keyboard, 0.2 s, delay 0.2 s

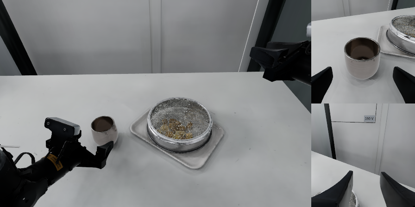R 229 192 397, -49 5 87, 87 1 49, 40. L -180 425 350, 34 40 85, 93 1 -38, 99. Camera 488, -1 65 76, 100 2 0

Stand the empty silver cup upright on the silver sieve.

L> d5 f6 w14
